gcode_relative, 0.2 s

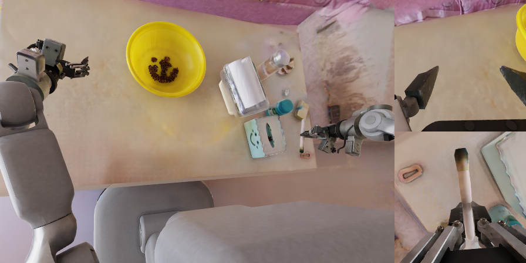R 270 -548 115, 7 -1 -100, 28 96 1, 15. L 532 321 133, 77 -25 -59, -31 -95 1, 88. Camera 151 200 850, 17 -34 -92, -7 -94 33

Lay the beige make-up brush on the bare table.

T1 G91 G1 X0.1 Y-7.3 Z-23.7 A-0.6 B-0.1 C7.6 S0.0
